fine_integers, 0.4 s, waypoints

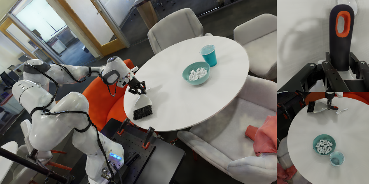R 459 199 51, 4 -2 -100, 59 -81 4, 36. Camera 6 -680 746, 37 75 -55, 54 -66 -52
45905,19922,5059,29587,9695,538,3644

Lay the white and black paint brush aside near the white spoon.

44116,20005,10073,29942,9489,32,3
